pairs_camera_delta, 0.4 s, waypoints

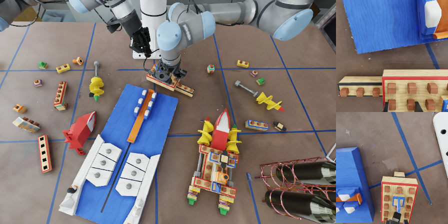R -91 -268 699, 38 57 73, 37 -82 45, 24. L 24 -179 773, 7 19 98, -89 -42 14, 46. Camera 705, 5 -42 -91

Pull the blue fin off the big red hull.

R: position x=+34 y=+42 z=+69 rotation rx=+1.6 ry=+3.8 rz=+3.1 grip=+1 | L: position x=+0 y=-1 z=-2 rotation rx=+0.0 ry=-0.1 rz=+0.1 grip=-40
